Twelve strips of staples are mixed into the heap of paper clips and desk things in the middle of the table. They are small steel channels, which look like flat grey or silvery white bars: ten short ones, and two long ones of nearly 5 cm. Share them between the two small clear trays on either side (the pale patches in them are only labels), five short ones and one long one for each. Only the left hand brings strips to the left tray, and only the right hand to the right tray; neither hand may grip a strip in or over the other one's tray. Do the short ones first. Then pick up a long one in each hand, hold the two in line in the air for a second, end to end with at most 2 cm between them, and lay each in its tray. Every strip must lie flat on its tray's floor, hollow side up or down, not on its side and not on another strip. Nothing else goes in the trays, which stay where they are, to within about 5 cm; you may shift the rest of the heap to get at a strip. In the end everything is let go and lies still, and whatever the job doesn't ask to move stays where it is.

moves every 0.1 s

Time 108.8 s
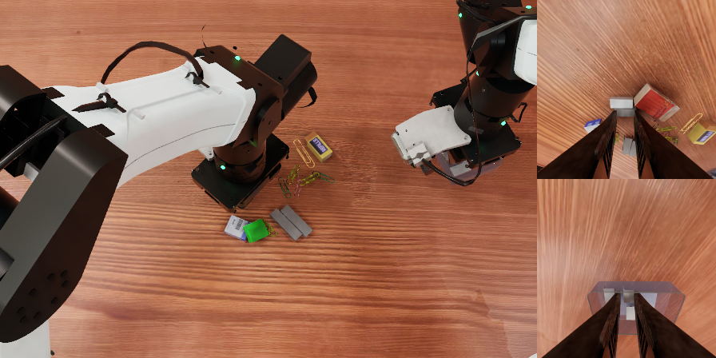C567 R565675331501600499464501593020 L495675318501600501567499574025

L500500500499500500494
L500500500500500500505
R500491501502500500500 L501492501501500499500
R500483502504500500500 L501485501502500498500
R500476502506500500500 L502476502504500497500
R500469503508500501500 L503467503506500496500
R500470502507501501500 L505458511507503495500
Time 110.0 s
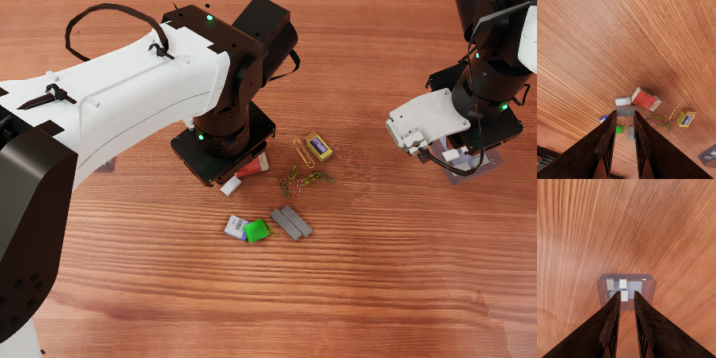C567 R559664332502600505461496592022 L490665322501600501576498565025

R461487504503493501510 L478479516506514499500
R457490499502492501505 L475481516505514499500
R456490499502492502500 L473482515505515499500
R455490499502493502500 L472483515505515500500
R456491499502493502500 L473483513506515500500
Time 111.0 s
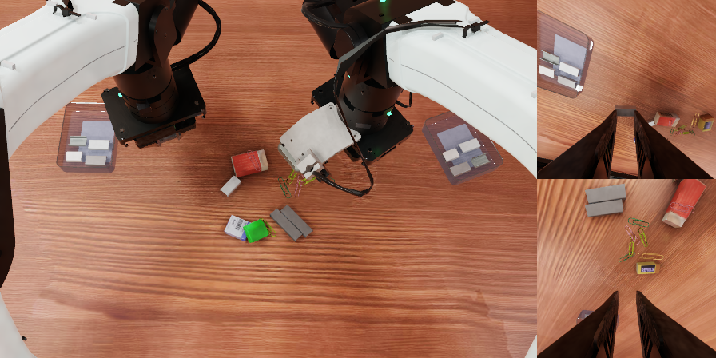C567 R526662328500600506441495580025 L471663332501600503593498536025

R454493496501493503500 L471487511505515501500
R453493496501493503500 L471487512505515501500
R453494495501493503500 L471487513505516501500
R453494494501493503500 L472487514505515501500
R453494493500492502500 L472488515505515501500
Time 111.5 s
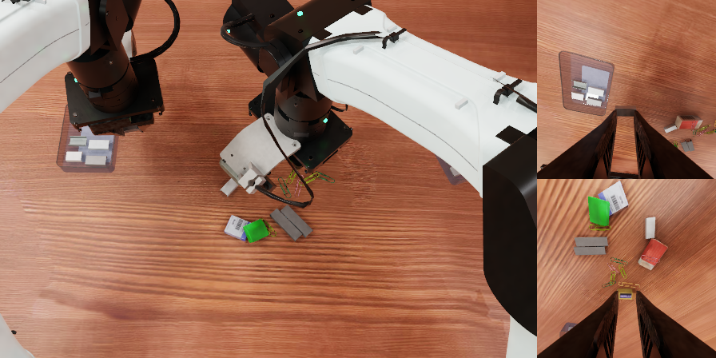C567 R511662326498600507433494574025 L460663335501600503598499522025

R452494493500492502500 L472488517505516501500
R452495494501492503500 L473488518505515501500
R458501492500493502500 L476495516504514501500
R466506492499494501500 L480501511502512500500
R473509492498494500500 L483504508501511500500
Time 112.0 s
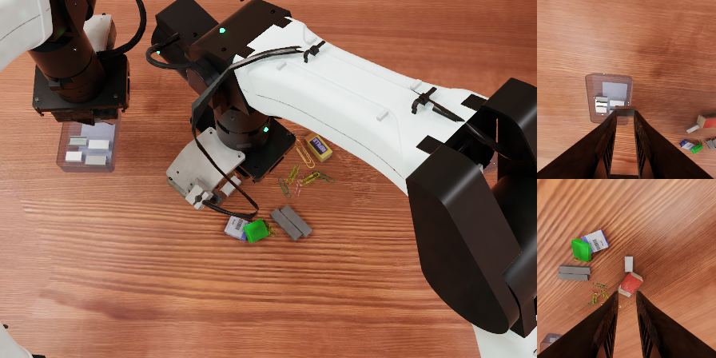C567 R494665324498600506425495566025 L450663338500600504600500504025

R477507493498495501500 L486503508502509500500
R482501496499496501500 L491500508502506499500
R486501497499498502500 L495502505501503499500
R490502498 L496504504
R492504497499498501500 L497504504
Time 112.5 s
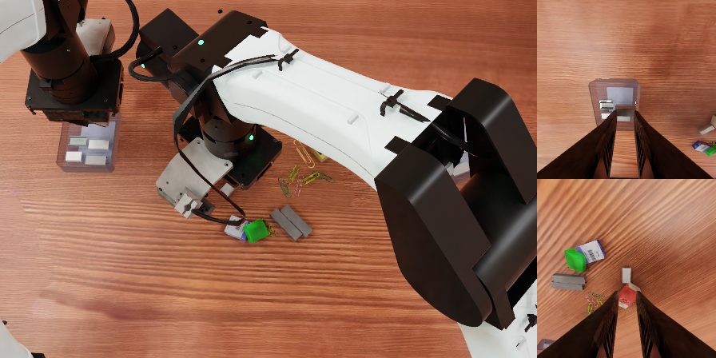C567 R492668323500600505424497565025 L448666339500600503600500497025

R493506496 L497505502501500499500
R494509495 L497508498
R495510494498498500500 L497510496499499499500
R497510492497499499500 L497509496
R497509492497498499500 L497506498
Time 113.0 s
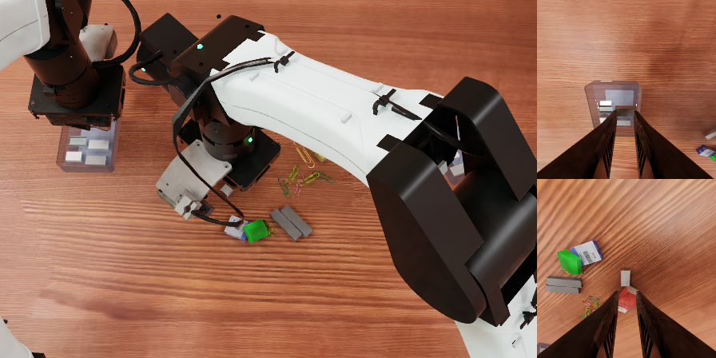C567 R492670323500600504424497565025 L448668339500600503600500497025

R496506493 L497503499
R495504493 L497501500
R495503494 L497501500
R495503494 L497501500
R495503494 L497501500
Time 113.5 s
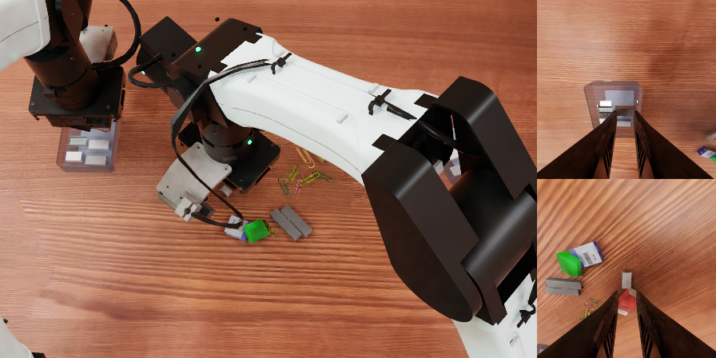C567 R491671322501600504424498564025 L448669339500600503600500497025

R496502495 L498500500
R497500497
R498500498
hold
hold
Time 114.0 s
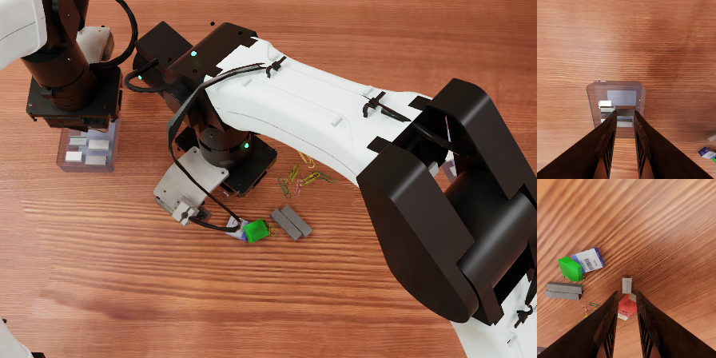C567 R491671321500600502423499564025 L447669339500600503600500498025

hold
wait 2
R499506500499503500500
R499513499498506499500
R500515499498505499500 L500506500499500499500
R499512501499504500500 L501512501498500499500
